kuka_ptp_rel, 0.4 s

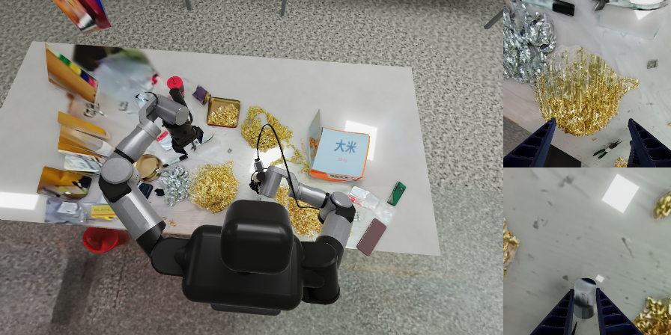R joints -53 -36 59 -110 -45 84 -35, 341 -41 52, 25 17 -95, 37 -93 -7, 25. L joints -95 68 -81 -72 109 88 19, 435 274 242, -5 -5 -100, 71 -70 0, 75. Camera 58 -12 1209, 30 2 -95, 8 -100 1

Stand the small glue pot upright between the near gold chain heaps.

R: PTP_REL {A1 9.53, A2 -5.10, A3 5.77, A4 -12.43, A5 22.48, A6 -9.62, A7 4.98}
R: GRIP(0.0)
L: GRIP(74.9)
